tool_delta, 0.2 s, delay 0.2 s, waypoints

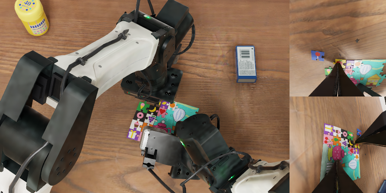R 5 834 277, -45 68 58, 26 -52 81, 0. L -25 833 359, 1 100 1, 94 -1 -33, 0. Camera 850, -5 92 40, 100 5 0

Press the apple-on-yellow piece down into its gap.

R479479501507493500500 L498504484497502500500
